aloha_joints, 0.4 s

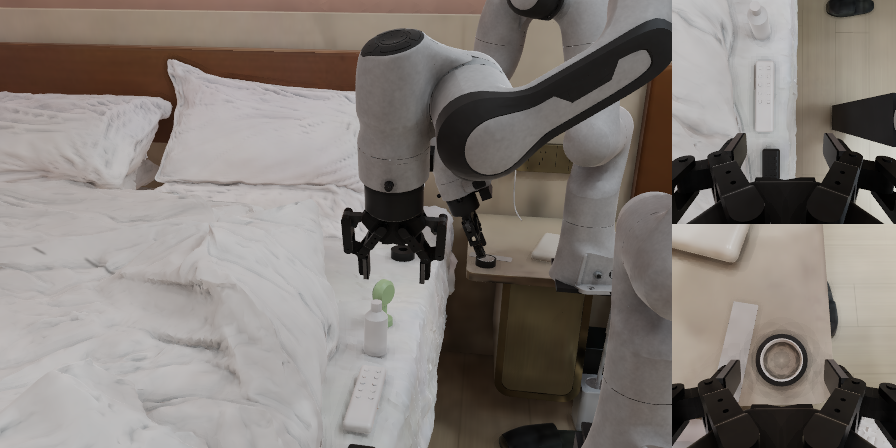R joints -21 13 -8 -159 -19 148 124, 228 -489 45, -41 0 -91, 0 100 0, 73. L joints -1 -35 12 -152 -9 115 58, 347 354 335, 0 -27 -96, -100 -1 0, 68. Camera 238 1247 734, 20 -92 -34, -98 -21 0
[-0.012, -0.611, 0.209, -2.659, -0.163, 2.015, 1.009, 0.80, -0.365, 0.221, -0.131, -2.769, -0.328, 2.585, 2.171, 0.86]

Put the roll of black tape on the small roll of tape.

[-0.012, -0.611, 0.209, -2.659, -0.163, 2.015, 1.009, 0.80, -0.365, 0.264, -0.145, -2.775, -0.354, 2.639, 2.189, 0.86]
